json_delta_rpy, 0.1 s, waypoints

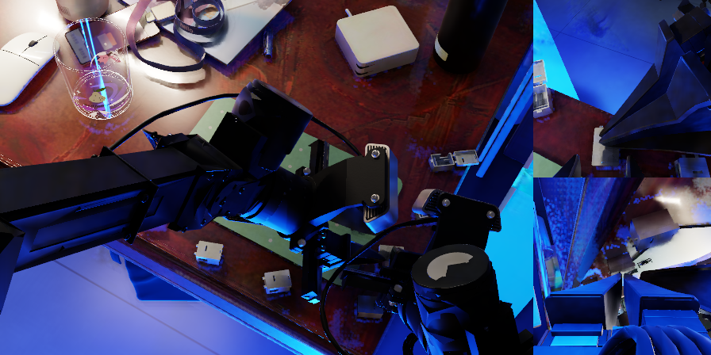R 322 -148 25, 78 16 -60, 5 94 33, 0. L 333 -122 35, -7 -82 -56, -100 8 0, 25. Camera 0 1 704, 52 -2 -85, 1 -100 3

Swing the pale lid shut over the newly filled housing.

{"right": {"position": {"x": 3.4, "y": -4.0, "z": 19.2}, "rotation": {"roll": 0.7, "pitch": -1.7, "yaw": -0.5}}, "left": {"position": {"x": -2.3, "y": 0.0, "z": -1.8}, "rotation": {"roll": 0.0, "pitch": 0.2, "yaw": 0.2}}}
